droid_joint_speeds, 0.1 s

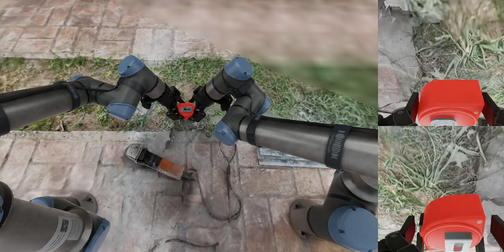R joints -36 -111 -109 -26 107 147, 428 19 118, 0 49 -87, -100 0 0, 88. L joints -109 -103 -116 -41 62 -113, 430 53 115, 0 -50 -87, 100 1 -1, 74. Camera 72 11 744, 41 2 -91, 3 -100 -1

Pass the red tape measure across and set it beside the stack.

[-0.02, 0.03, 0.01, -0.03, -0.01, -0.01, 0.46, 0.00, 0.00, 0.00, -0.01, 0.00, 0.00, 0.62]
